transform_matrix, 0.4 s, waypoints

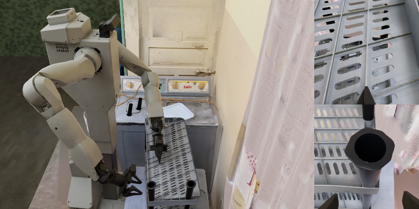R 389 -709 615, 82 15 -55, 18 -98 0, 64. L 456 -446 525, 14 -81 -57, -98 -18 2, 0. Camera 567 -1598 1704, -9 82 -56, 99 11 0
right matrix: 0.541 0.176 0.822 0.389 0.099 -0.984 0.146 -0.709 0.835 0.002 -0.550 0.615; gripper: 0.064
left matrix: 0.117 -0.983 0.143 0.456 -0.558 -0.184 -0.809 -0.446 0.821 0.015 -0.570 0.525; gripper: 0.000

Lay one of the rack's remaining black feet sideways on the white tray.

right matrix: 0.539 0.187 0.821 0.409 0.104 -0.982 0.156 -0.707 0.836 0.001 -0.549 0.600; gripper: 0.055
left matrix: 0.123 -0.982 0.141 0.456 -0.584 -0.187 -0.790 -0.443 0.803 0.015 -0.596 0.517
